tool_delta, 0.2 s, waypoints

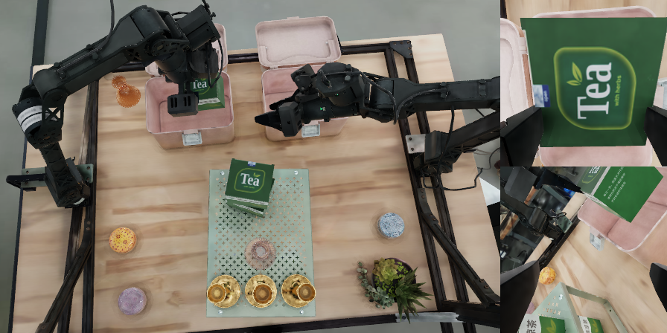R 32 777 351, -90 43 8, 38 68 63, 80. L -143 803 430, 13 98 12, 7 11 -99, 66. Camera 1020, -1 96 28, 100 1 0

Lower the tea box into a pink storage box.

R452475470498511471501 L493496504493493495490
